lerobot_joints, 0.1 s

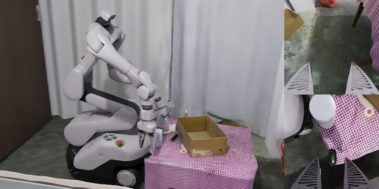R joints 75 -75 -163 -102 34 -32 40, 380 -475 52, 0 0 -100, 91 -41 0, 76. L joints 67 1 1 -102 1 55 0, 433 230 -143, 50 1 -86, -2 -100 -2, 119. Base. Camera 678 -1847 878, -22 91 -34, 97 23 0
{"right_j1.pos": 74.5, "right_j2.pos": -75.5, "right_j3.pos": -163.3, "right_j4.pos": -101.5, "right_j5.pos": 33.5, "right_j6.pos": -32.2, "right_j7.pos": 39.8, "right_grip.pos": 63, "left_j1.pos": 66.9, "left_j2.pos": 0.5, "left_j3.pos": 0.8, "left_j4.pos": -102.4, "left_j5.pos": 0.8, "left_j6.pos": 55.3, "left_j7.pos": 0.0, "left_grip.pos": 99, "forward.pos": 0.0, "left.pos": 0.0, "turn_left.pos": 0.0}

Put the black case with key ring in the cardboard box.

{"right_j1.pos": 74.1, "right_j2.pos": -75.3, "right_j3.pos": -163.2, "right_j4.pos": -101.3, "right_j5.pos": 33.3, "right_j6.pos": -31.8, "right_j7.pos": 39.8, "right_grip.pos": 59, "left_j1.pos": 66.9, "left_j2.pos": 0.5, "left_j3.pos": 0.8, "left_j4.pos": -102.4, "left_j5.pos": 0.8, "left_j6.pos": 55.3, "left_j7.pos": 0.0, "left_grip.pos": 99, "forward.pos": 0.0, "left.pos": 0.0, "turn_left.pos": 0.0}
